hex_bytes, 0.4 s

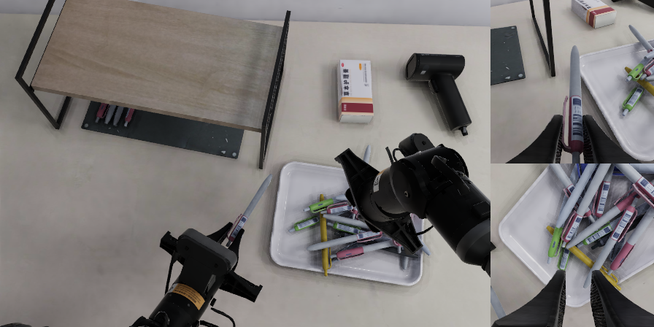R 174 728 219, -11 98 18, 59 21 -78, 19. L -20 778 188, 44 45 78, 87 1 -50, 14. Camera 877, 0 93 37, 100 0 0

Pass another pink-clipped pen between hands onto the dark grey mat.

9498369207B18EAA45CC578027E9339BA80271BFFF
